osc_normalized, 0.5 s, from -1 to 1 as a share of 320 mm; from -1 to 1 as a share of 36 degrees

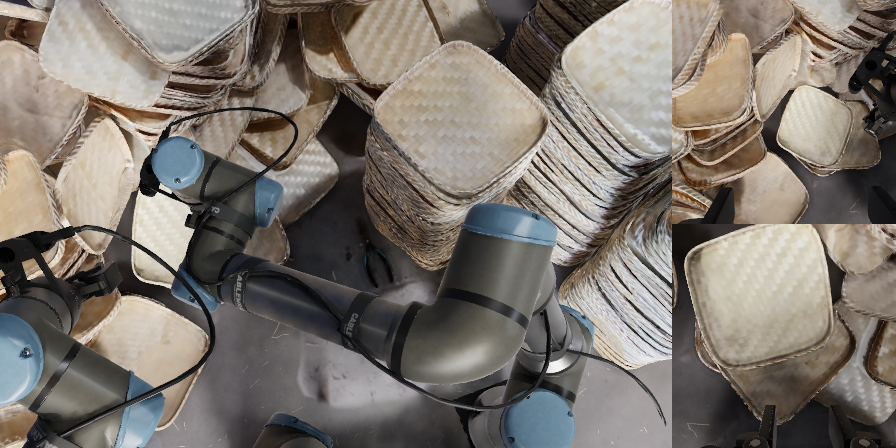R 581 144 350, 16 -1 -99, 79 -59 14, 38. L 407 330 676, 48 2 -88, 2 -100 -1, 87. Camera 116 53 1541, 27 -10 -96, -33 -94 0

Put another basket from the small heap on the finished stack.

[-0.101, 0.331, -0.309, 0.024, -0.054, 0.296, 0.14, 0.000, 0.000, 0.000, 0.000, 0.000, 0.000, -0.99]
